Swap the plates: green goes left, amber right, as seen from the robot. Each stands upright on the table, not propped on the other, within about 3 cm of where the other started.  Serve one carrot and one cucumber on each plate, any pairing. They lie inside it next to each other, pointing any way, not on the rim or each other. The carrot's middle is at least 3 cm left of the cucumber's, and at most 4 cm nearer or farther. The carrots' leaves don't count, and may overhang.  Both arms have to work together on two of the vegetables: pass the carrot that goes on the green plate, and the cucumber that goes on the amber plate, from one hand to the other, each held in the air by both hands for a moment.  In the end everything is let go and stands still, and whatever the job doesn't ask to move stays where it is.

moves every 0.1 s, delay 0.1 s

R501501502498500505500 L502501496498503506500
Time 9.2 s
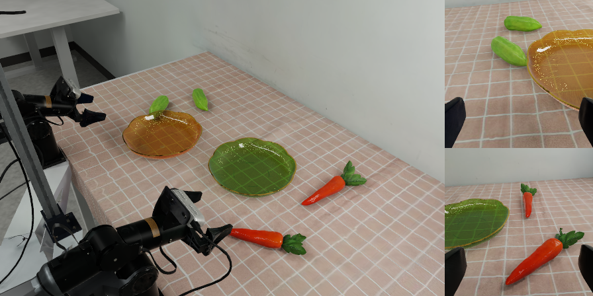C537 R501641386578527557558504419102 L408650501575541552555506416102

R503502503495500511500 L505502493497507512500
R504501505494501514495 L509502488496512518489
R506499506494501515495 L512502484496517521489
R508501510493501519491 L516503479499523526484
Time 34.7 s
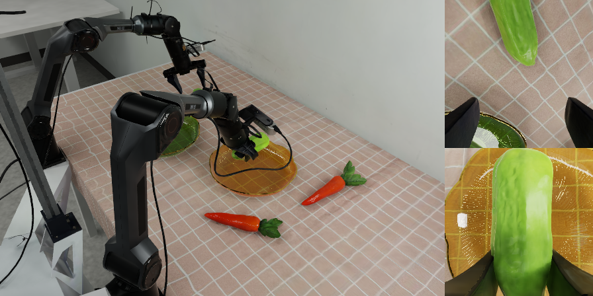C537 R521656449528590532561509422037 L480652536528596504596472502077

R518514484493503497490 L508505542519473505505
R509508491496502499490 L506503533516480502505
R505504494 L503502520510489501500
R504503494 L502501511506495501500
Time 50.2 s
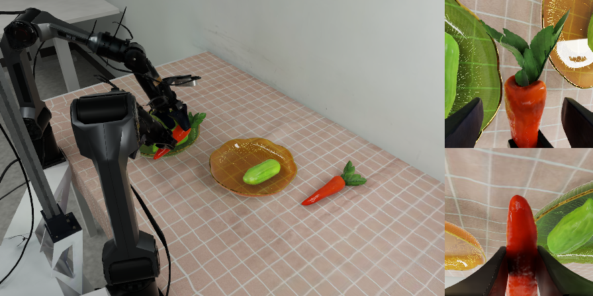C537 R468654460537581546423500563024 L475649471544589487563459434070

L506510496500500498460
L503506496500500499460
L501503497499500499460
L501502497499500499463
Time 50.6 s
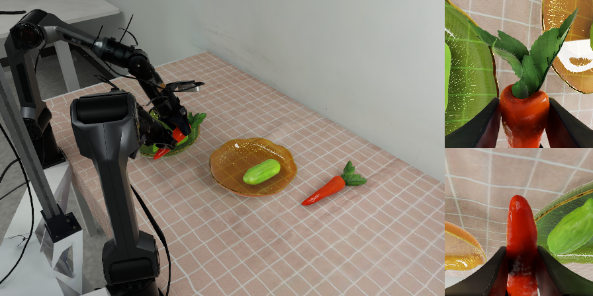C537 R468654460537581545423500563024 L477652470544589487563459434037

L501502497499500499465
L501502498499500499466
L501502498499500499466
L501502498
L501502497
L501502497
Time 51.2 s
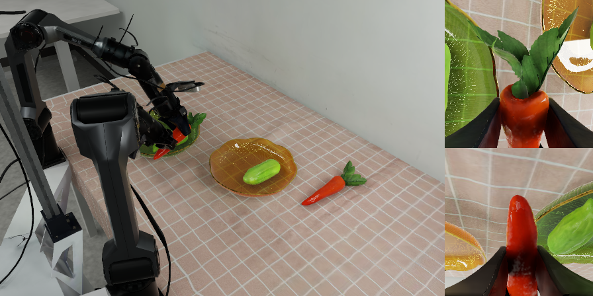C537 R468655460537581545423500564024 L477652470544589487562459433036

L500502498
R500499500500500500526 L500501498
R500499500501500500526 L500501498
R500499500501500500520 L500501498
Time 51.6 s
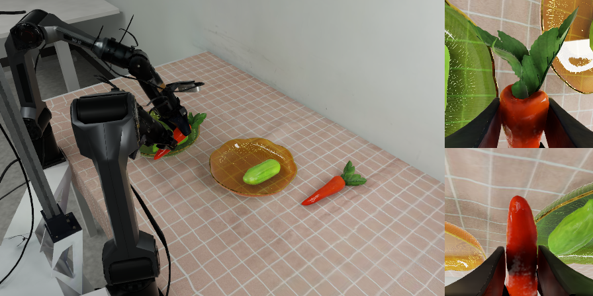C537 R468655460537581545423500563045 L477652470545588487562458434036

L500502498
L500502498
L500502498
L500501499
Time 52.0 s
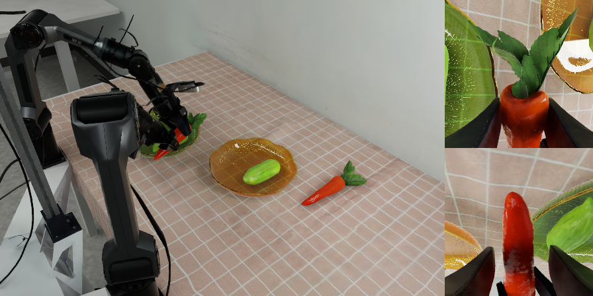C537 R468654461537581546422500563048 L477652470545588486562458434036

R497494494 L496503505502501502490
R494488490 L493505512503502504490
R501480482500509504500 L484509531507504510490
R510477474499518508500 L476512547510506515490
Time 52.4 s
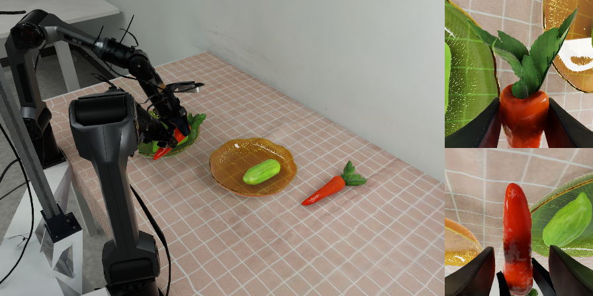C537 R467651460537580548422498563048 L476653471543589487562460433036

R526486475501530512500 L470514561511507520490
R539495481503537514500 L466515567511508523490
R547502486504542515500 L465514566509508524490
R549504488505543515500 L465513563508508524490
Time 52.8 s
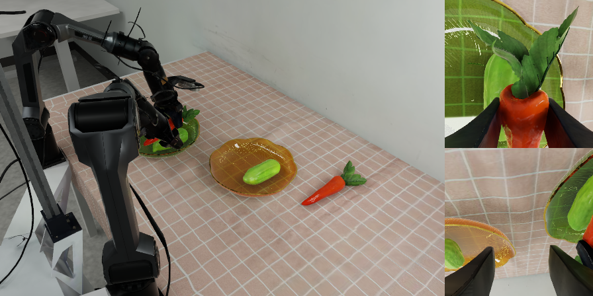C537 R477646453541583537451486586048 L466658493519598496563485424036

R548506488506543515505 L473510547505506518490
R547508488506543515506 L479507533503505514490
R546509488506543514505 L488503517502503508490
R545508488507543514500 L493500508501502504490
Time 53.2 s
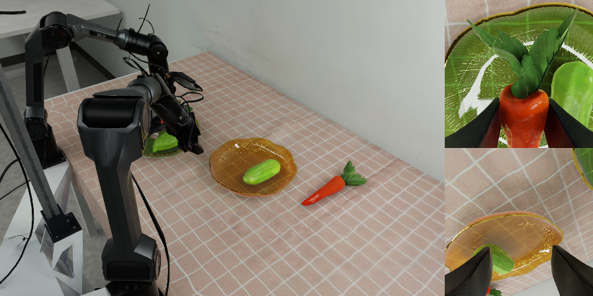C537 R493647451543587525498474596053 L460661506503600499560498420036

R545508488508542513500 L496499503
R545507488508542513500 L497499503
R545507488509543513500 L497499503
R545507489509543513500 L497498503
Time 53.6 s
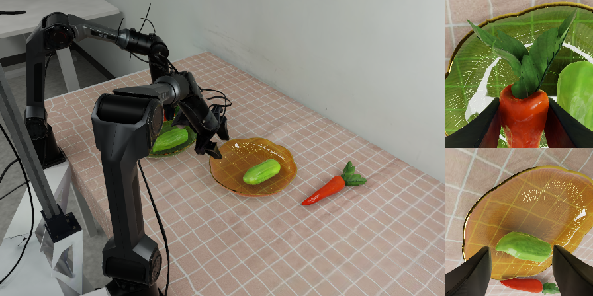C537 R507648448542590515539467586054 L460661506502600500559498419036

R545507489510543512500 L497499502
R544508489510542512500 L497499502
R545507489511542511506 L497499502
R545507489512542511506 L497499502
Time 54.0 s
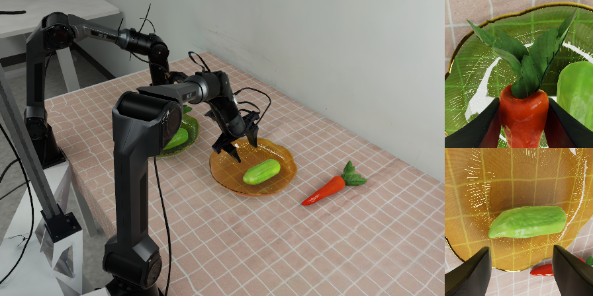C537 R525650444536593507580465549057 L460661506502600500559498419036

R546507489512543510500 L497499503
R546507489513543510500 L497499502
R547506490513542510500 L498499502
R547506490514542510500
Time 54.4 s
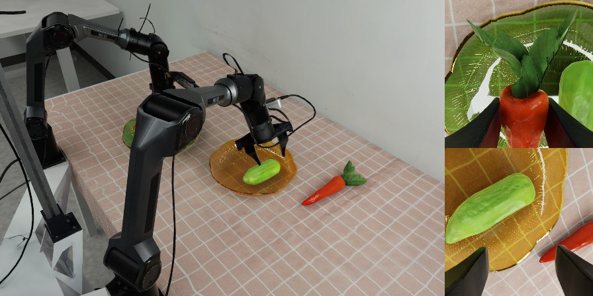C537 R541652441531595504595469501059 L459661506502600500559499419036

R548506490515541510500
R548506490516541509500
R549506490517541509506
R550505490517541508506
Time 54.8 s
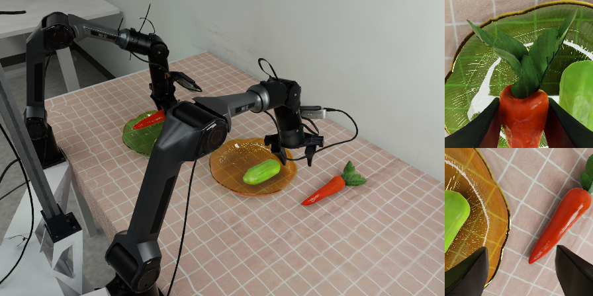C537 R556653438527596507588478459061 L459661507502600500559499419036

R543504492515535507500
R536504493514529506500
R529504494512523506500
R526504495511521505500
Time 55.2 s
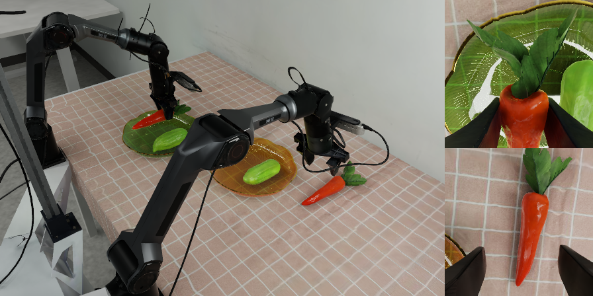C537 R573654435527596513564492424065 L459661507501600500559499419036

R516503497508514504500
R507502498504507503500
R501501500502502503500
hold
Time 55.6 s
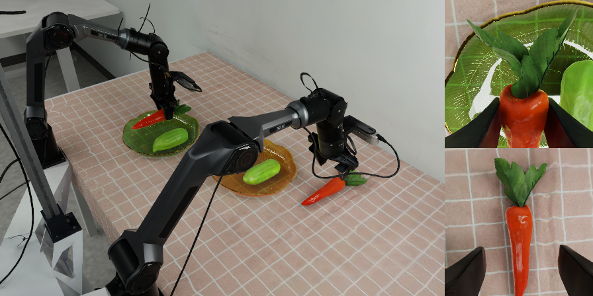C537 R577655434527595515555497416065 L459661507501600500559499419036

R498501501
R499502500
R499502500
R499502500
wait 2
R499502500
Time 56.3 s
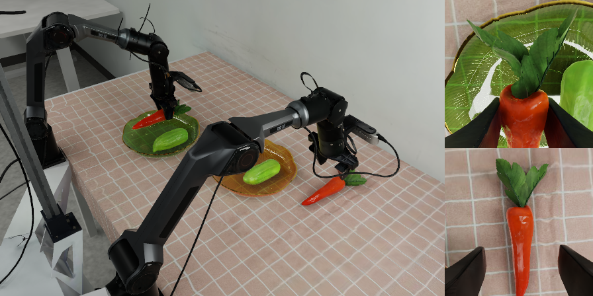C537 R577655434526595515555498416065 L459661507501600500559499419036

hold
hold
hold
hold
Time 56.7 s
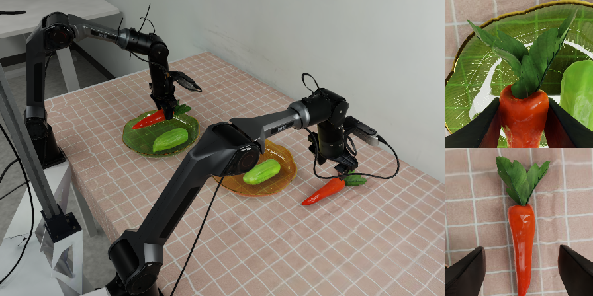C537 R577655434524596515554500416065 L459661507501600500559499419036

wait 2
R503505501 L501508500
R506510503 L501516499
R510524506 L500528499
R514535508500499500500 L500539498
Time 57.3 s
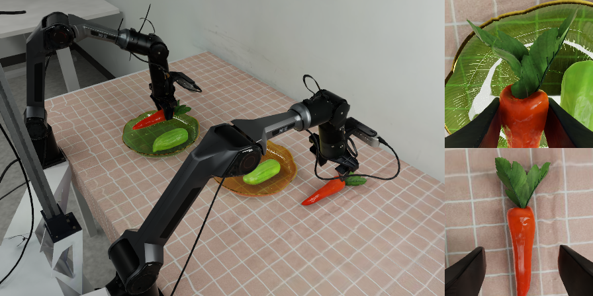C537 R578657434524596515554500416065 L459662507501600500559499419036

R513538508 L501537498
R511536507 L501530498
R508526506 L501518498
R506518504 L501511498
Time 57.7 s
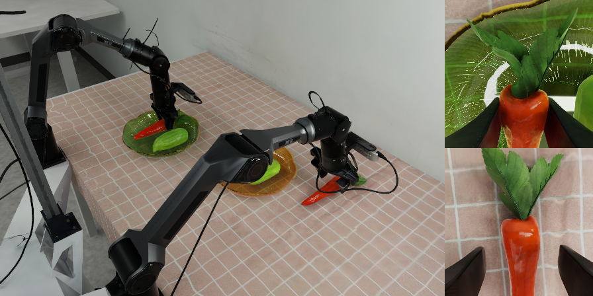C537 R581671436523596515555500417065 L458672507501600500559500419036

R503511503500500499460 L501508498500500500521
R502506501500500499460 L500508498499500500521
R501503501500500499460 L500507498499500501517
R501501501501500499465 L500508497
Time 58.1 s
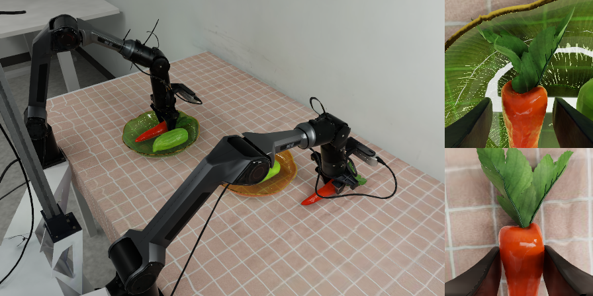C537 R581673437523596515555500417035 L459672507501600500559500419054

R501501501501500499466 L500507497
R501501501500500499466 L500506497
R501500501500500499466 L500506497
L500499497
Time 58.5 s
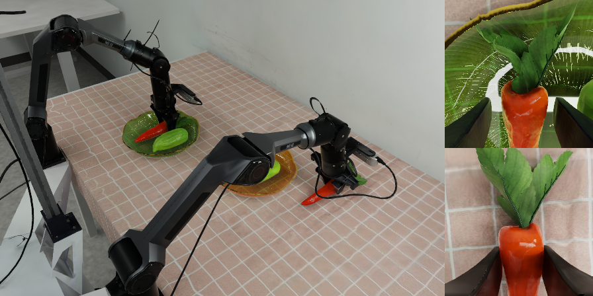C537 R582674437523596515555500417034 L458672507501600500559500419055

L500491497
R501491501 L497473496500500500500
R500482501 L493456495500500499500
R492463504502500498490 L479447490503502494523
R484448506502500498490 L467447485505504489523
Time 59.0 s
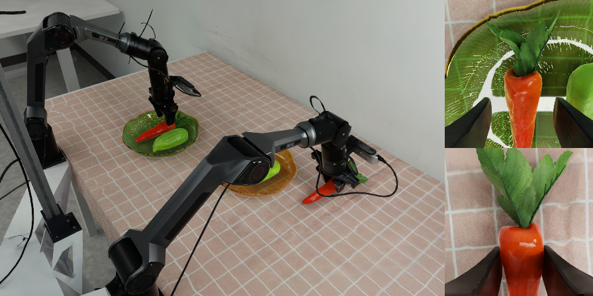C537 R581670437523596515555500417034 L457659506504600501559499419067

R461453519 L458454482507505486529
R440467530500501501490 L456461482508506484519
R425486539 L468473487507505486515
R422497542499499502490 L480482491506504488508
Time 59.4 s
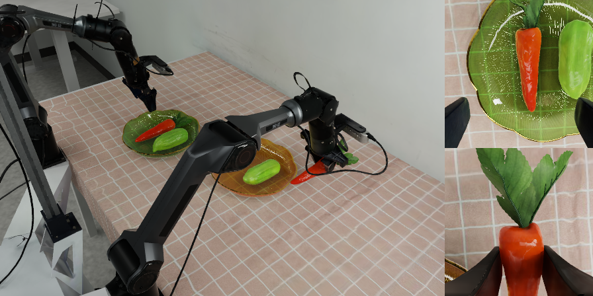C537 R566657444523596516555501416034 L442643501521597508554496416098

R424501540 L492493496503503493500
R427500538500499499490 L498499498502502496500
R431502536501498498490 L502502499
R433505535501497498490 L502503499
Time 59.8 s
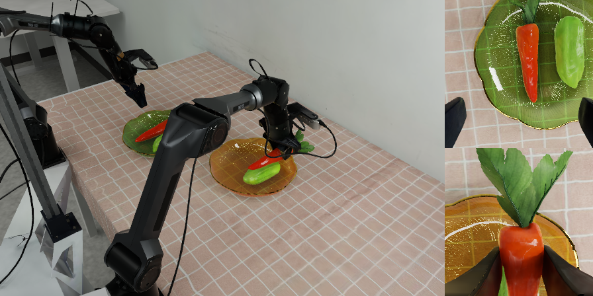C537 R544658456521597515556501417034 L439641500526596511552495415101

R449507527501498498490 L502503499
R465507519 L502503499
R483503510 L502503499
R495500503 L502503499
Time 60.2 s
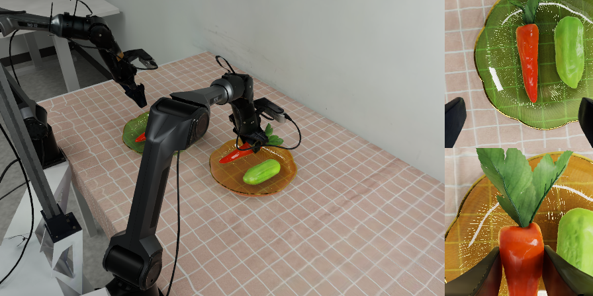C537 R526661465521596516559501419034 L439641500526596511552495415101

L502502499
L502502499
hold
hold
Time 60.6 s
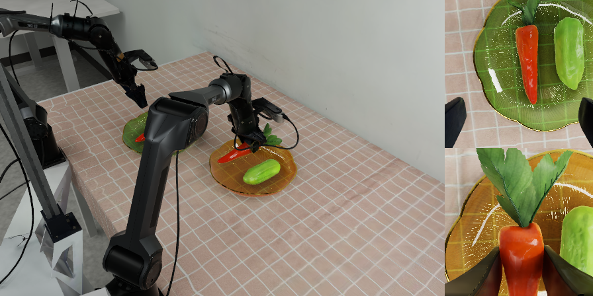C537 R526661465521596516558501419034 L440641500527596511552495415101

hold
R500498500
hold
hold
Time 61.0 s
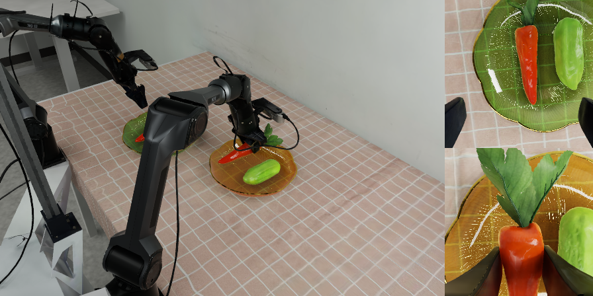C537 R526661465523596516558500419034 L440641500527596511552495414101

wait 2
R499508501
R499516502
R498527503
R497536504
